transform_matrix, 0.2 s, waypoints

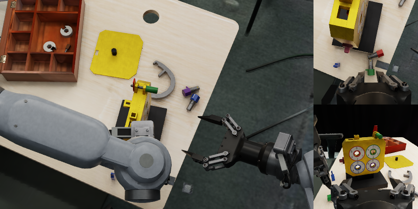R 418 81 117, 5 93 -36, 100 -5 0, 90. L 296 132 65, 15 2 -99, 41 -91 4, 28. Camera 108 33 1015, 35 15 -92, 40 -92 0
right matrix: 0.019 0.999 0.046 0.418 0.359 -0.050 0.932 0.081 0.933 -0.001 -0.359 0.117; gripper: 0.090
left matrix: 0.898 0.413 0.148 0.296 0.414 -0.910 0.025 0.132 0.145 0.039 -0.989 0.065; gripper: 0.028

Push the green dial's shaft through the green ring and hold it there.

right matrix: 0.018 0.999 0.046 0.419 0.358 -0.049 0.932 0.081 0.933 -0.001 -0.359 0.117
left matrix: 0.899 0.417 0.138 0.298 0.413 -0.909 0.054 0.128 0.148 0.009 -0.989 0.059; gripper: 0.030
